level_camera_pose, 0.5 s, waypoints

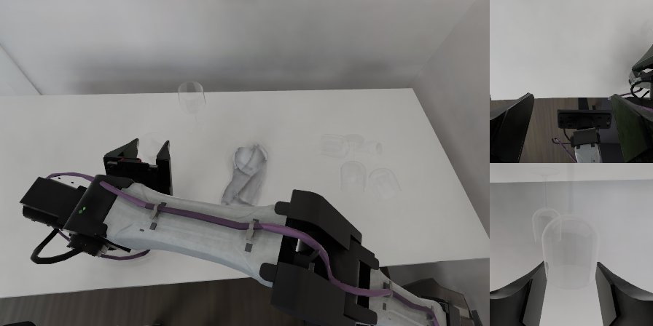R -159 439 268, 6 54 84, -100 0 8, 54. L -371 264 198, -3 89 45, 100 0 7, 87. Camera 563, 3 88 48, 100 -4 0
R460610317506554584400500508054 L407566299497589545600500507087

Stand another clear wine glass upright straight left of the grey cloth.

R461609317506554584400500507013
